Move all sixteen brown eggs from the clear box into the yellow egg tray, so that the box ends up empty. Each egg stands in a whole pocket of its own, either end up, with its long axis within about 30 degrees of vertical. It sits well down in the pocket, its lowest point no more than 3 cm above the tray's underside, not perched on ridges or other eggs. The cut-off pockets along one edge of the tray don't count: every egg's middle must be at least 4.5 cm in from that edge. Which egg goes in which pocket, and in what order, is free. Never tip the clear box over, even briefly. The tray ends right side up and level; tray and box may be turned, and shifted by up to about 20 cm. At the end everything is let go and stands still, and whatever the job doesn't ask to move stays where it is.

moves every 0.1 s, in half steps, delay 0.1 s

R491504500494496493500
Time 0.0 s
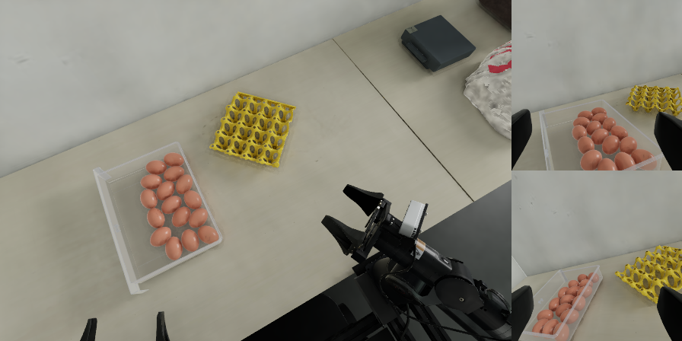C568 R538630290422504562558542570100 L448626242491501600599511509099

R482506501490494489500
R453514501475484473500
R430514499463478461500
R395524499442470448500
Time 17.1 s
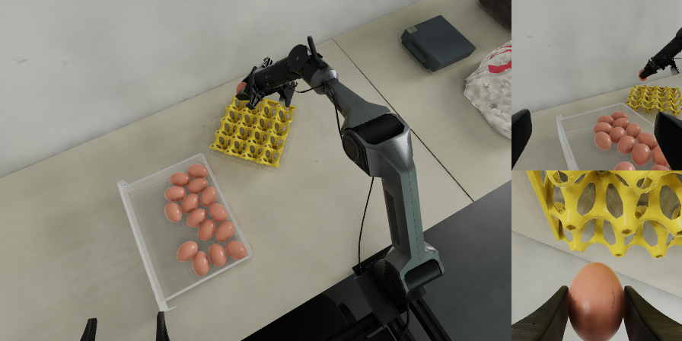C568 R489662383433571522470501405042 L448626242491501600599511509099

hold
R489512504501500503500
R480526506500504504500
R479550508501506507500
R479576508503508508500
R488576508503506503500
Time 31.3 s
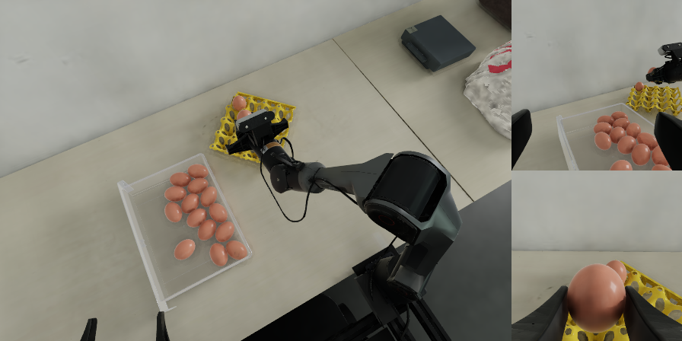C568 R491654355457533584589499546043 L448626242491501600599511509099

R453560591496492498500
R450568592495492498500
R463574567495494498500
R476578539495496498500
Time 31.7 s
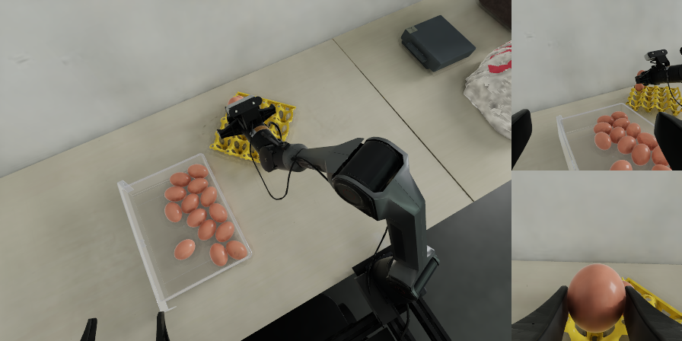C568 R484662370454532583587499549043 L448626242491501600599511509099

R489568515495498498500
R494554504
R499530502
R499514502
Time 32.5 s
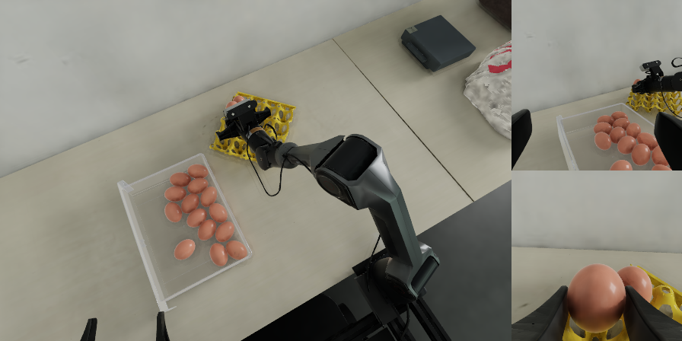C568 R482672373453534582587499550043 L448626242491501600599511509099

R500508500
R500506500
hold
hold
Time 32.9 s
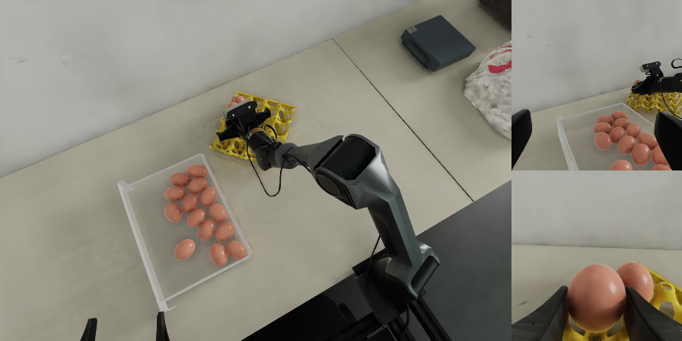C568 R482673373454534582587499550043 L448626242491501600599511509099

hold
R500500500500500500514
R500500500500500500506
hold
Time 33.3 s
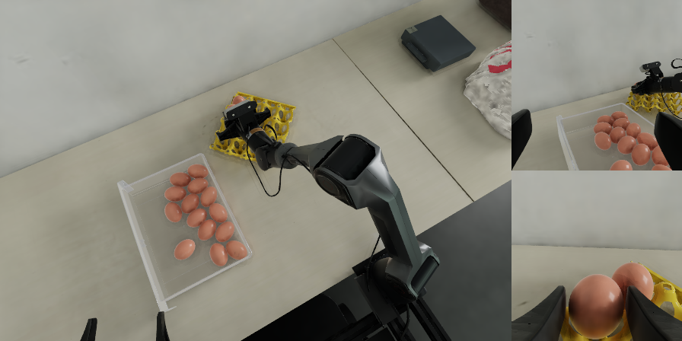C568 R482673374454534582587499550050 L448626242491501600599511509099

hold
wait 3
R500488500502500501500
R500474500503500503500
R494452480503496503500
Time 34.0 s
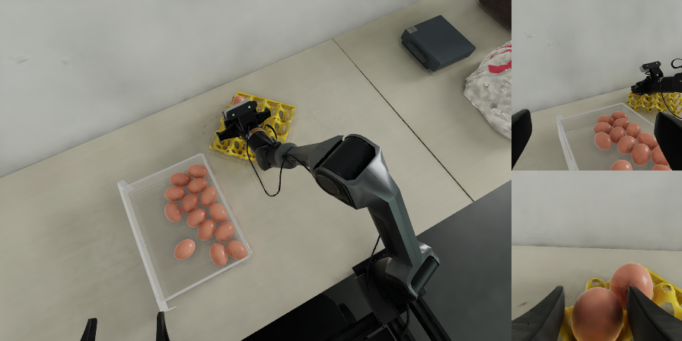C568 R482672374454534582587499550049 L448626242491501600599511509099

R489430460504492502500
R475444410496478485500
R461472368485466469500
R454500339477448448500
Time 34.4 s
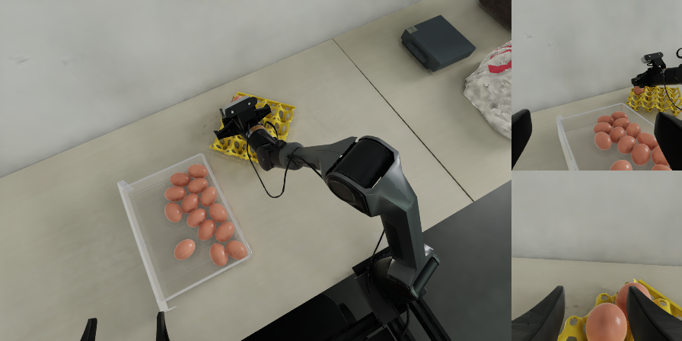C568 R480662367449533579584497555049 L448626242491501600599511509099

R454512330472434437500
R459518328472420435500
R468520343474418440500
R476512382479434460500
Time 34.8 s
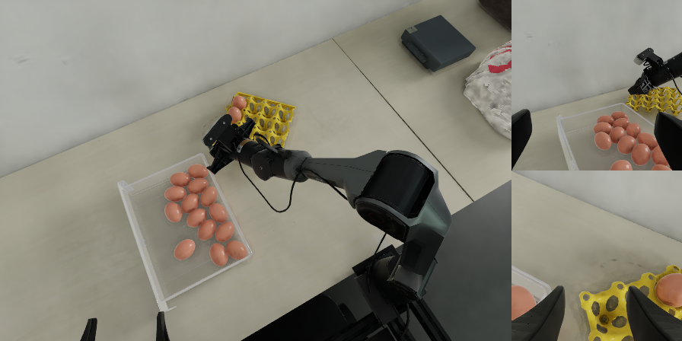C568 R472662340440561552555485582049 L448626242491501600599511509099

R471506375483420466500
R461502353476404470500
R458502334474384480500
R463506325468374488500
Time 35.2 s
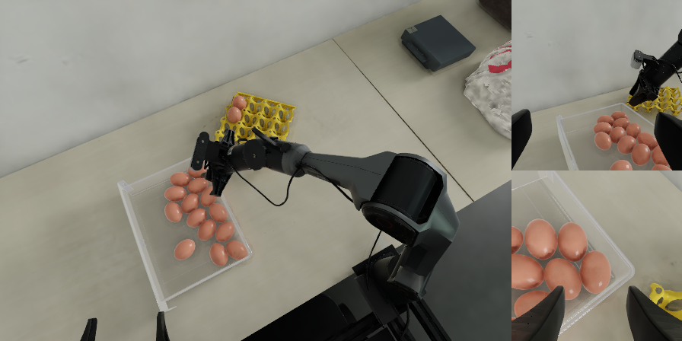C568 R467663321438577515510488599049 L448626242491501600599511509099

R463512319468378499500
R466512318466386507500
R472508338474412510500
R475504355478432510500
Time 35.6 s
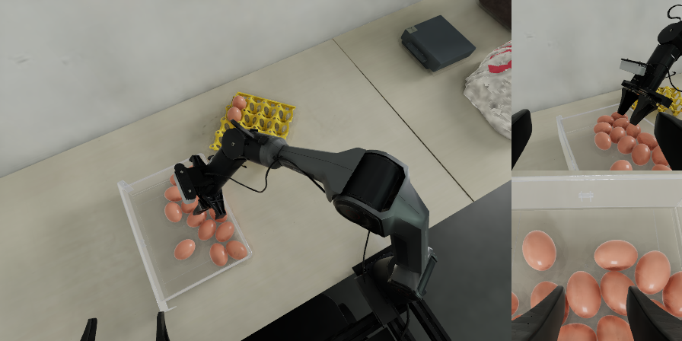C568 R461665296445576465450503586049 L448626242491501600599511509099

R483498391486456507500
R489496423491472505500
R495494452493484501500
R500494471493490501500
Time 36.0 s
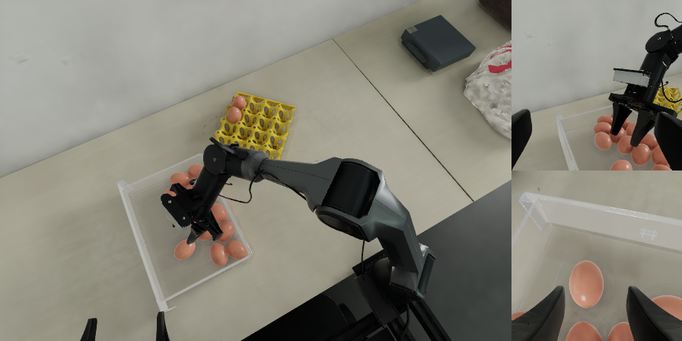C568 R457666281453572449431506572049 L448626242491501600599511509099

R503496479494494499500
R504496482494494499500
R506496483494494499500
R506496483494496499500
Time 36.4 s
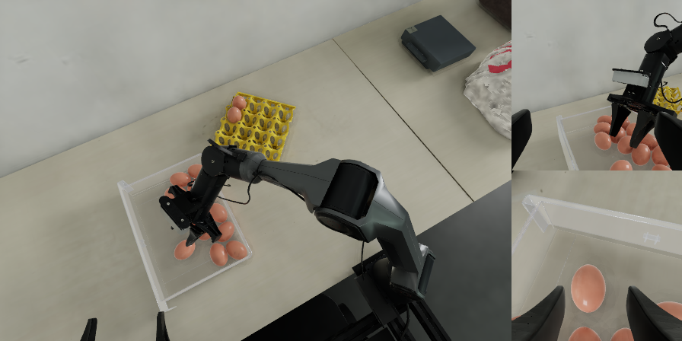C568 R457665280453572449430506571049 L448626242491501600599511509099

R505496485496496500500
R502498490
R503500493
R502502495
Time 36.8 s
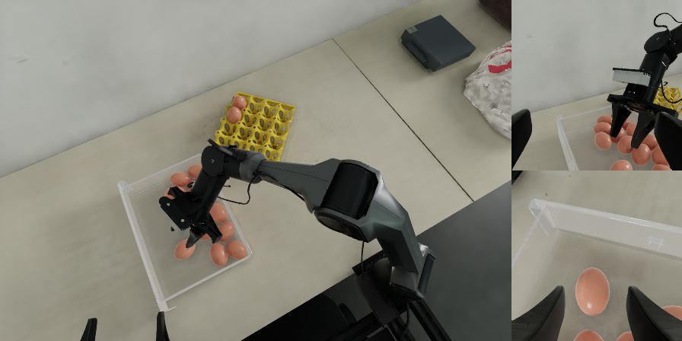C568 R457665279454571447429507570049 L448626242491501600599511509099

R502502496
hold
hold
hold
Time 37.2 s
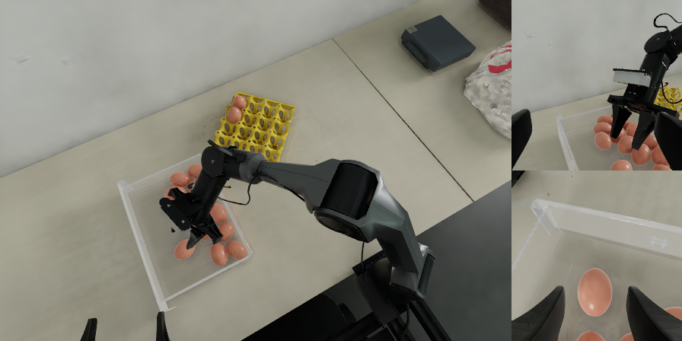C568 R457665278454571446429507570049 L448626242491501600599511509099

hold
R494512493
R491524487
R482552477500498500500
R475576473501498498500
R481582483
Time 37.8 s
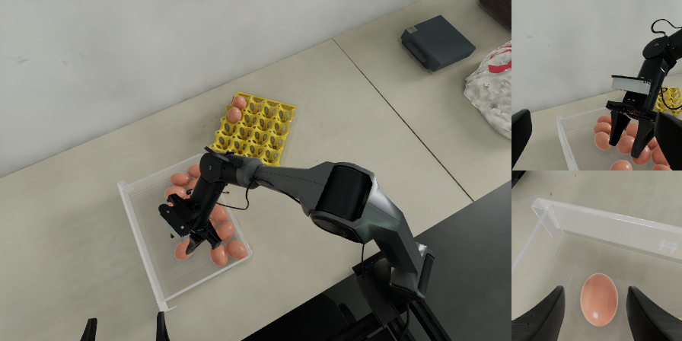C568 R456669275455570445428508568049 L448626242491501600599511509099

R489574495
R491552505
R494536508
R496522509
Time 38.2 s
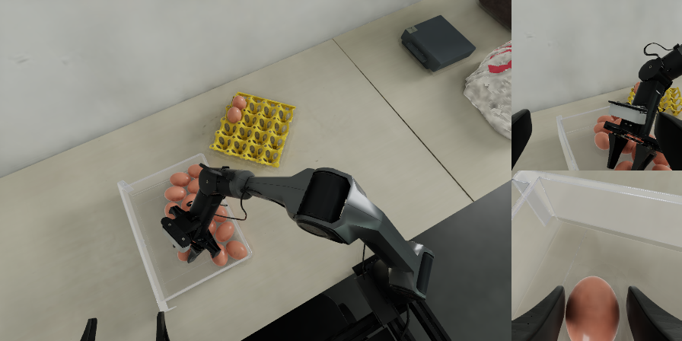C568 R455680272457571444427509567049 L448626242491501600599511509099

R496512509
R496506509
R496506509
R496506509
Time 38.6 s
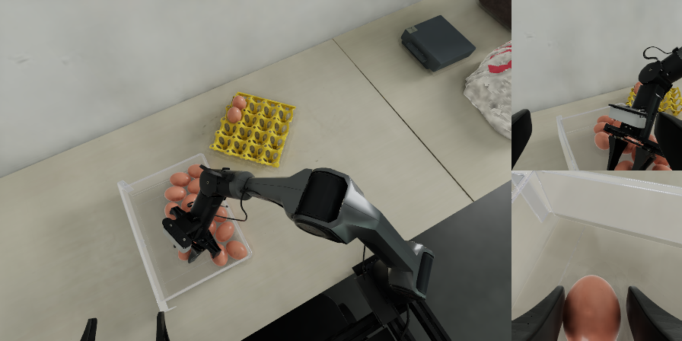C568 R455682272457571444427509567049 L448626242491501600599511509099

R496506509
R497504507
R498502505
R498500504
hold
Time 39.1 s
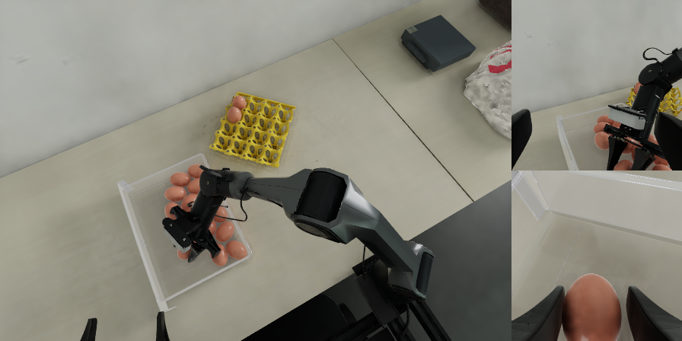C568 R455682272456571445427508568049 L448626242491501600599511509099

hold
hold
R499498502502500501488
R499498502502500501488
R499498502500500500494
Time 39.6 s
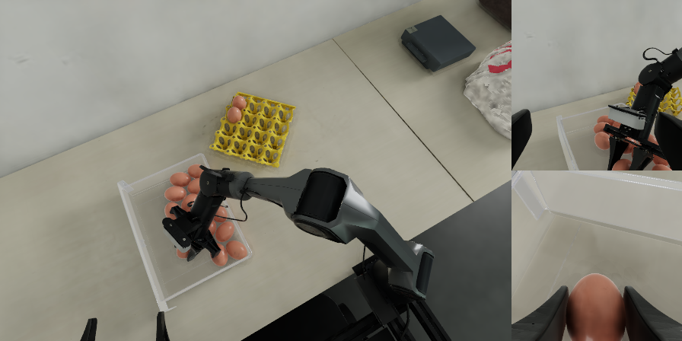C568 R454682272456571445427508568042 L448626242491501600599511509099

R500498500500500500495
R500498500500500500495
R499484502501500503505
R499470502502500505500
R507448527509502509500
R516430553513504510500
